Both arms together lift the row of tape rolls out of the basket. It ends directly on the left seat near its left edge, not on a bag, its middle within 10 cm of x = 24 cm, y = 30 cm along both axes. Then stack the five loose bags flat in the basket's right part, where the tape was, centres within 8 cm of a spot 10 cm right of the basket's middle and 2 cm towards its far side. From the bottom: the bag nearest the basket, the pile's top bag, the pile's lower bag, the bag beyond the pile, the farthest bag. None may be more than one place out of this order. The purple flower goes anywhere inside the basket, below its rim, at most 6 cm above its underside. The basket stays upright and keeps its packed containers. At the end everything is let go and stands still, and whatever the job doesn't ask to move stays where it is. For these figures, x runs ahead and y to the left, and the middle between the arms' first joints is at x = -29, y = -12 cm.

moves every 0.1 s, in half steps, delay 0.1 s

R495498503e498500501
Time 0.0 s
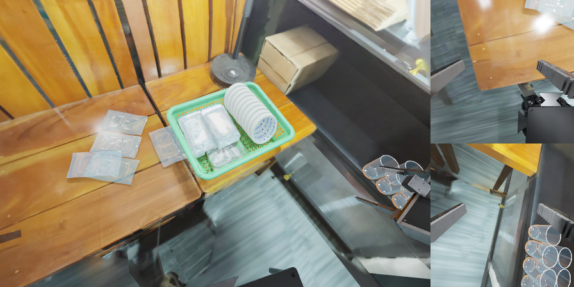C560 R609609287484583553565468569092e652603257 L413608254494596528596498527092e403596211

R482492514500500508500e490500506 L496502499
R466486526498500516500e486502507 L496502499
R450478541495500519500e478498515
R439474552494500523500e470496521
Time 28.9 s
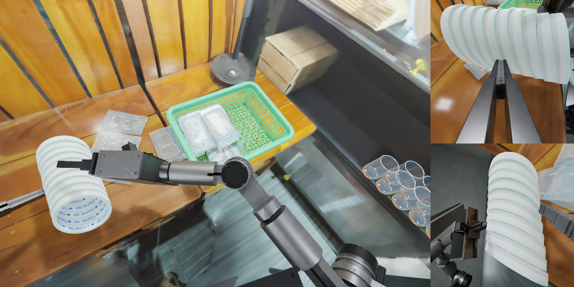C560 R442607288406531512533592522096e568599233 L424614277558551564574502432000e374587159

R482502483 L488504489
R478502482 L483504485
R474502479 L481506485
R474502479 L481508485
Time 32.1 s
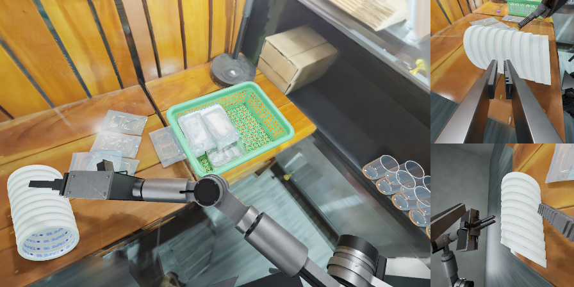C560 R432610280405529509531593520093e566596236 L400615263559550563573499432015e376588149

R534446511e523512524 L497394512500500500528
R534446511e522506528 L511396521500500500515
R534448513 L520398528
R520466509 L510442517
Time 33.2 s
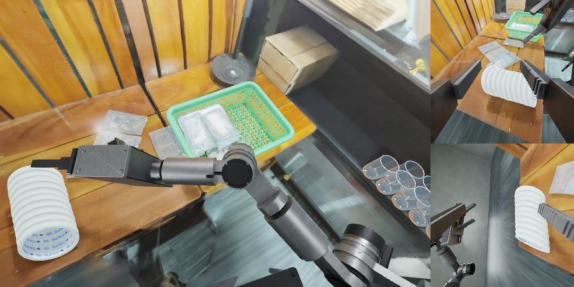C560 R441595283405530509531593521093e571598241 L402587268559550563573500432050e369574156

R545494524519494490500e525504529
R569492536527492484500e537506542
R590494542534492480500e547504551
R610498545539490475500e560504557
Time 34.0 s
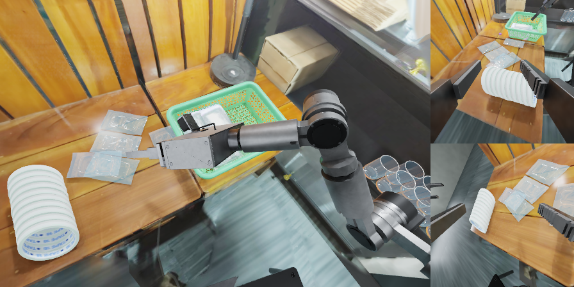C560 R481596297418556516552557564093e591598260 L402587268559550563573500432050e369574156

R658524537538496456500e577486547
R653520533535498460500e574484540
R641518528528502462500e566484532
R620514523523504467500e554484524
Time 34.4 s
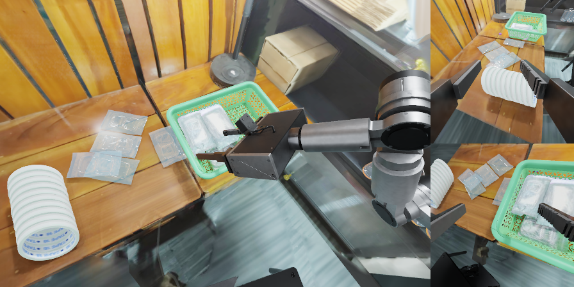C560 R514600304438572532562519576093e606596270 L402587268559550563573500432050e369574156

R589510515515502475500e539488516
R551504509508502486500e522492510
R519502505503502495500e510498503
R504500501
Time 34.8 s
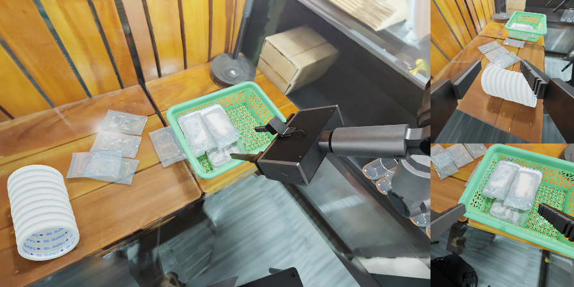C560 R530602307451577540565501576093e614593274 L402587268559550563573500432050e369574156

hold
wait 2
L499504502e501504502
L499514510497496495500e504512509
L500526523492494490500e508522518
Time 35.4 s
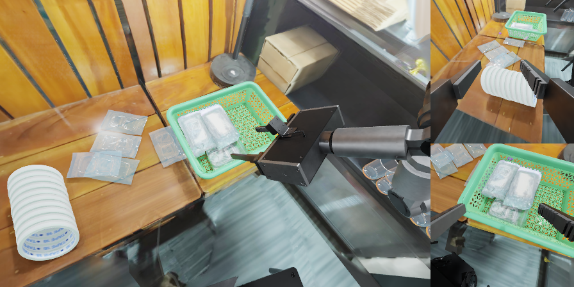C560 R530602307451577541565501576093e614593274 L402588268559550563573499432050e369575157

L504538532489492487500e510530532
L516548543486492484500e514536543
L529556555484492483500e518540556
L548560564482494483500e523540570
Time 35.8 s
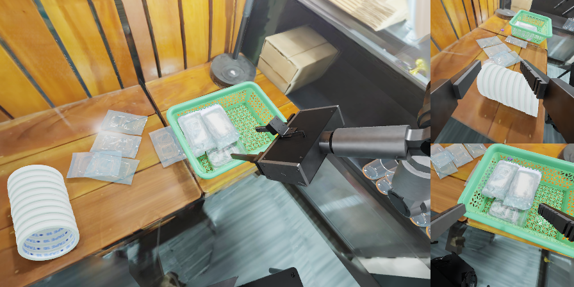C560 R530602307451577541565501576093e614593274 L404598276561550562577484438050e372582165

L569562569479498484500e530534584
L594562576478502488500e535528598
L612550578479506494500e542518610
L629542577479512501500e548504618
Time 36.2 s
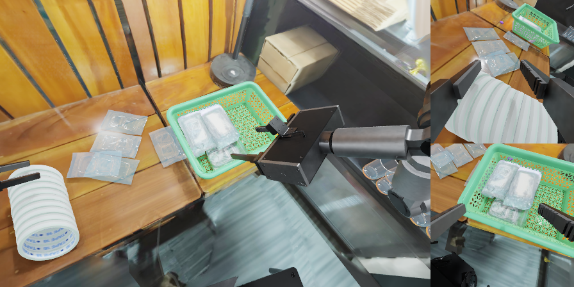C560 R530602307451577541565501576093e614593274 L420612291565554554575466443050e378588183

L638532573482514508500e553488621
L642520568485514517500e558474618
L635506562492514525500e561458615
L624498555497514528500e566448604
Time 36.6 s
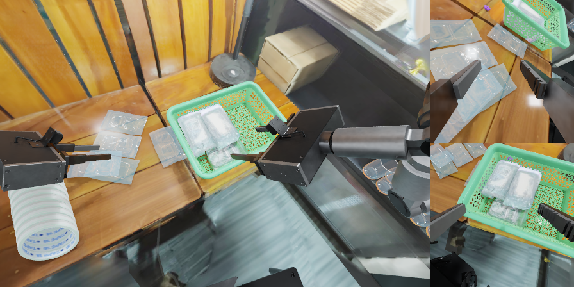C560 R530602307451577541565501576093e614593274 L453619308563567538573465441050e392583211

L613488550500514531500e568440596
L596480545504512534500e569436584
L576476540508508533500e564438566
L562466539513506530500e555442551
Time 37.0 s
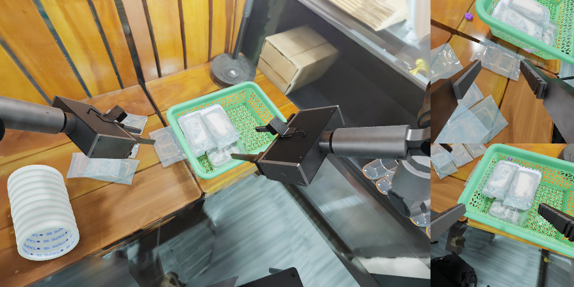C560 R530602307451577541565501576093e614593274 L471616317550579535574482435050e404573228

L546472530512506524500e546450539
L531476523510504517500e535464525
L519484513506500510500e523478516
L507494506e509490506
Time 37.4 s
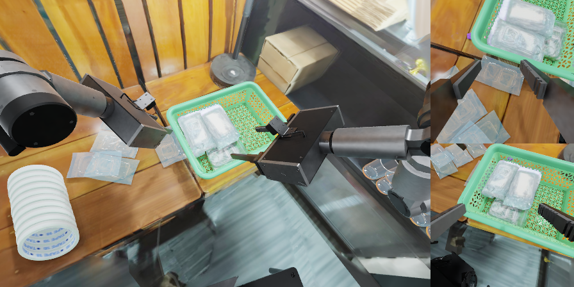C560 R530602307451577541565501576093e614593274 L480611322538583540574498432050e412564235

hold
hold
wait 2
L500512500
L500522500
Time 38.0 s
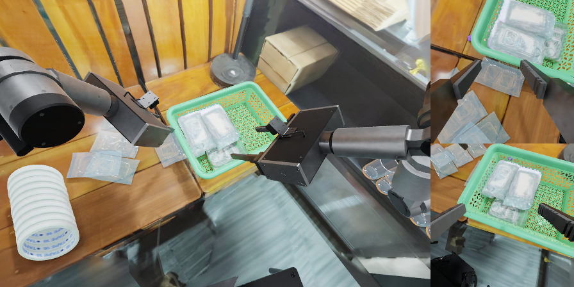C560 R530602307451577541565501576093e614593274 L481611323537584540574500432050e414563236

L500524500
L500526500e522548495
L498528499e528556495
L501528498
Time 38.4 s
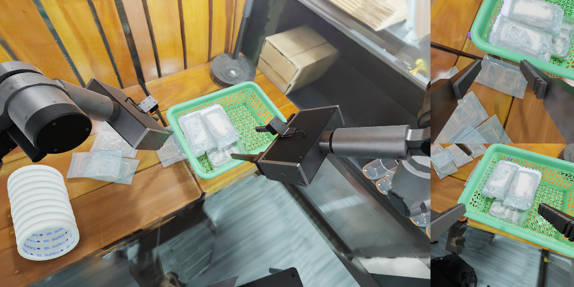C560 R530602307451577541565501576093e614593274 L480616324537584541574500433050e415568235

L500526500
L500528500
L500528500e518530494
L498526499499502502500e520530495
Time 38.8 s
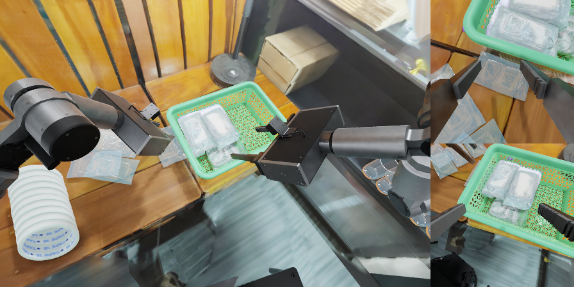C560 R530602307451577541565501576093e614593274 L480622323537583541574500433050e417574233

L501528498
L501526498
L500526500
L500526500
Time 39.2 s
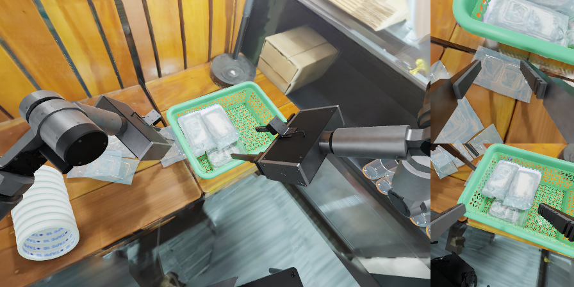C560 R530602307451577541565501576093e614593274 L480628323537584540573500432050e419579232

L500526500
L500526500
L500528500e512522493
L500528500e513524491
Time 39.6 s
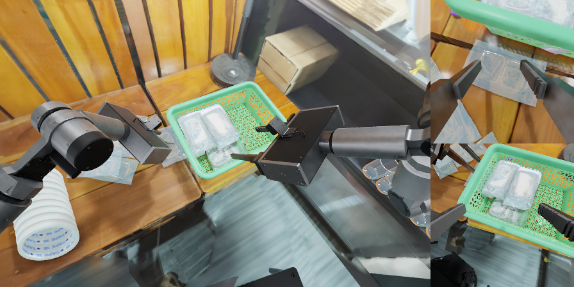C560 R530602307451577541565501576093e614593274 L480633323537584540573501432050e420581231

L501516498
L497512495
L495514495
L495510495
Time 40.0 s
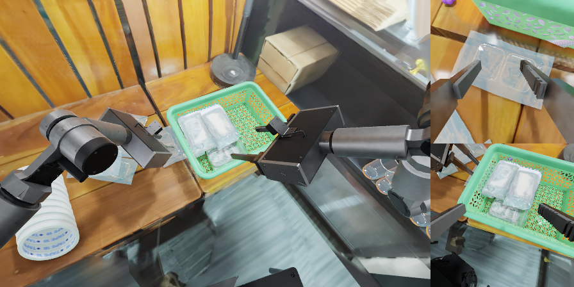C560 R530602307451577541565501576093e614593274 L480637323537584540574500432050e421585230

L497502495
L497500487
L494502476
L494502474
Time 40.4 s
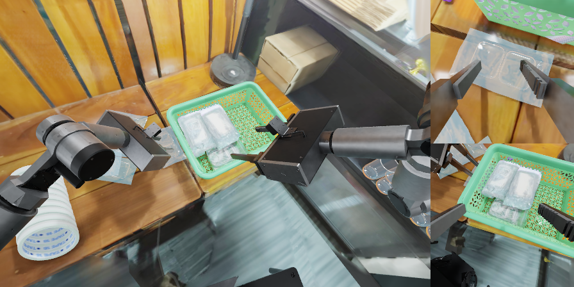C560 R530602307451577541565501576093e614593274 L479638321537584541574500432050e419586228

L492502473
L492500473
L492502473
L494502474e494520482
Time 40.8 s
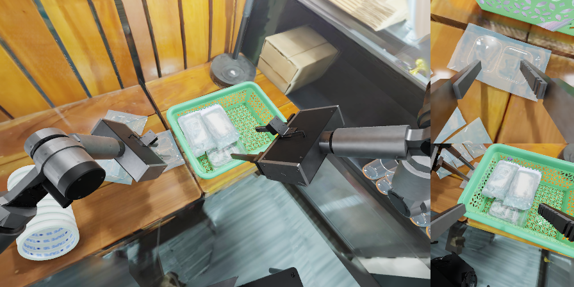C560 R530602307451577541565501576093e614593274 L478638315537584541574500432050e415589225

L494500474e494522482
L494502474
L492502473
L492502473
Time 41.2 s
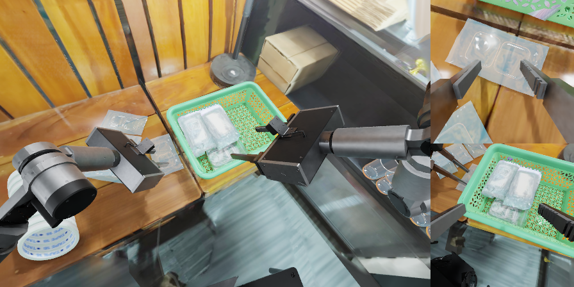C560 R530602307451577541565501576093e614593274 L476638310537584541574500433050e413593221

L494502474
L496500483
L496500493
L500490500
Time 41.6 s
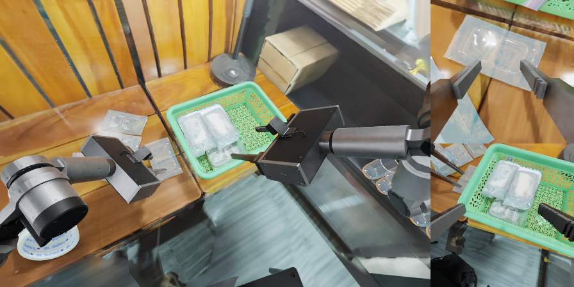C560 R530602307451577541565501576093e614593274 L475637305537584541574500432050e411594219

L505482505
L503464503
L502442501
L502438501
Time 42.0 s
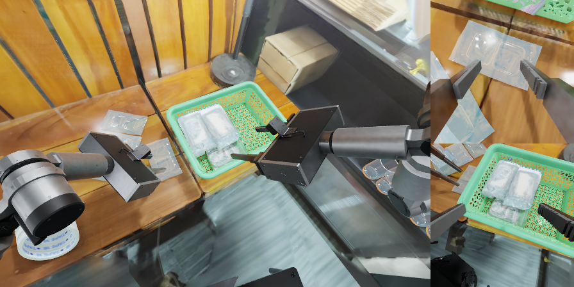C560 R530602307451577541565501576093e614593274 L475633305536584540574500432050e411592220

L501438502
L499438502
L500438500
L500464500
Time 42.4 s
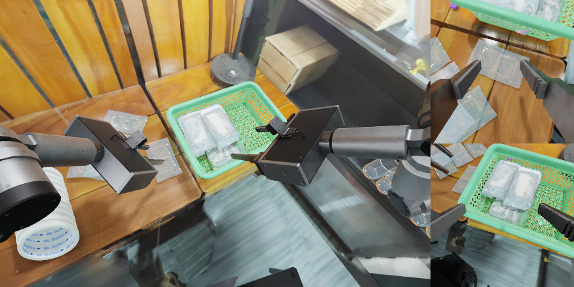C560 R530602307451577541565501576093e614593274 L476620305536584540574500432050e410586224

L499490502
hold
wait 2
L475500525501486498500e498500499
L407502581505452497500e493500496
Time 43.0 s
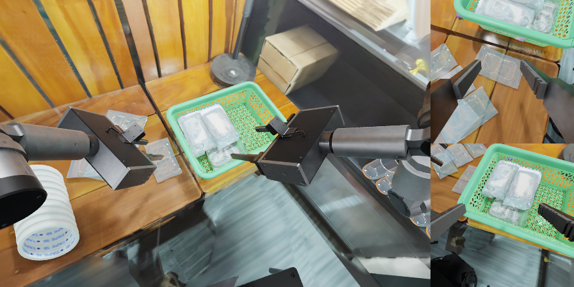C560 R530602307451577541565501576093e614593274 L475616307536584541575500434050e410583226

L328502629511422497500e486500492
L278500633516412496500e480498489
L282498601516420496500e482500489
L352500553511450499500e489500493
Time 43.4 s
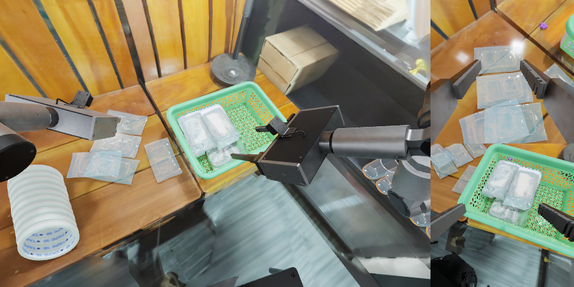C560 R530602307451577541565501576093e614593274 L438616331510579561599500484050e407583224

L442500516504482501500e495500497
L491500504
hold
hold
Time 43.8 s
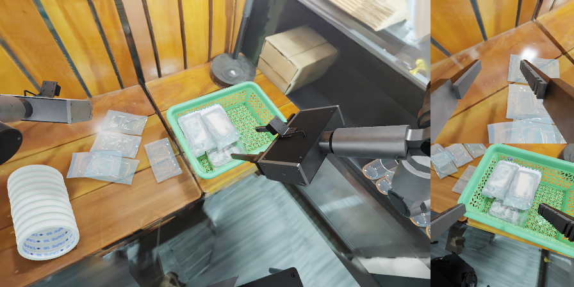C560 R530602307451577541565501576093e614593274 L424616335500577564600500499050e406583223

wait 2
R491502502498502501500e494502498
R467506508495510505500e470500494
R439514513490520506500e438496490
R414520513486528505500e411490483
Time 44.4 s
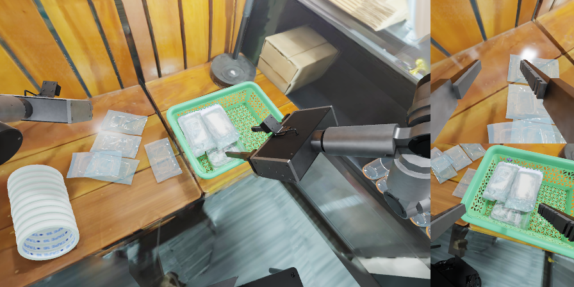C560 R525603309452577541569504572093e609593272 L424616335500577564600500499050e406583223

R397528506485532502500e393484474
R388534494490534499500e382480461
R392536485497536497500e383476449
R396536471502534494500e386472437
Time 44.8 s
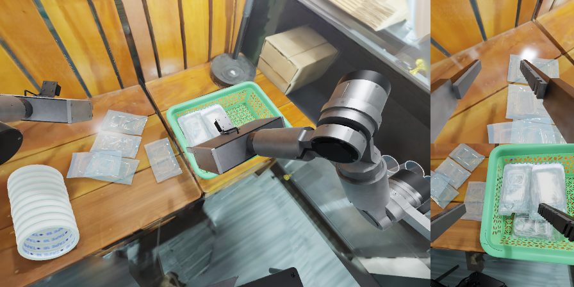C560 R504610310463581546585511551093e587590266 L424616335500577564600500499050e406583224

R412530465508530492500e398470432
R426520460515524491500e413472430
R442510462516518494500e432476437
R460502471513512497500e453484451
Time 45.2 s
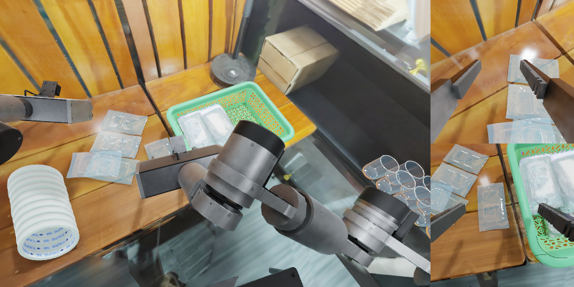C560 R487616303478579558595503531093e567584253 L424616335500577564600500499050e406583224

R476498479509506498500e473490468
R490498491e490496489
hold
hold
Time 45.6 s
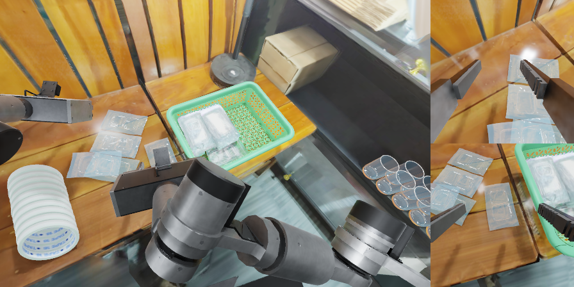C560 R482616299482576563596500527093e561582247 L424616335500577564600500499050e406583224

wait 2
R499512502500500500490
R501522502
R501524502
R499524502e500522477
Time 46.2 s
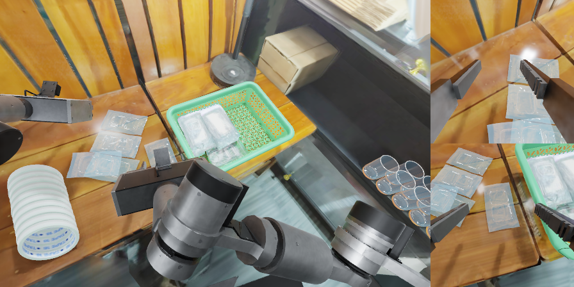C560 R482618300482575564596500527085e561583246 L424616335500577564600500499050e406583224

R499526502e499524473
R499526502
R499524502
R499526502
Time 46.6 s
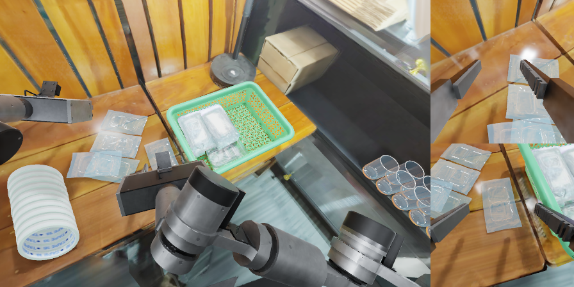C560 R482623301482575564596500527084e561586243 L424616335500577564600500499050e406583224

R499526502
R499524502e501516482
R500514500e499512481
R500512500
